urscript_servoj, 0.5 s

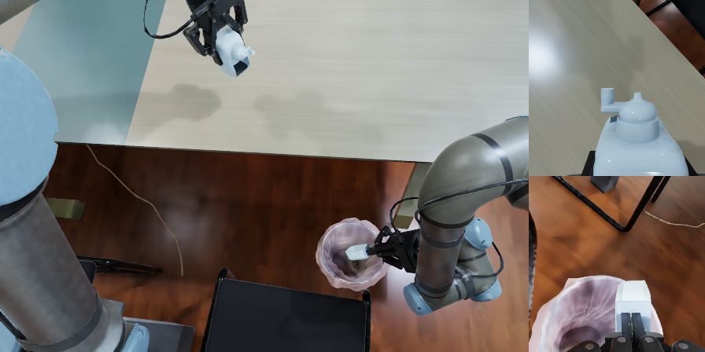R joints -59 -182 -112 43 128 -98, 350 -181 -361, -10 69 -72, 73 54 42, 4. L joints -91 -115 -86 -76 78 124, 608 223 150, -15 -21 -97, -82 57 0, 60. Camera 76 0 765, 38 14 -91, 18 -98 -8
servoj([-1.0350, -3.1747, -1.9567, 0.7573, 2.2404, -1.7024]) # right
rq_move(244) # right
servoj([-1.5951, -2.0111, -1.4925, -1.3295, 1.3623, 2.1560]) # left
rq_move(79) # left

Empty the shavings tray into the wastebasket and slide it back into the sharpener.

servoj([-0.9524, -2.8257, -2.2628, 0.7999, 2.2094, -2.4274]) # right
rq_move(255) # right
rq_move(194) # left
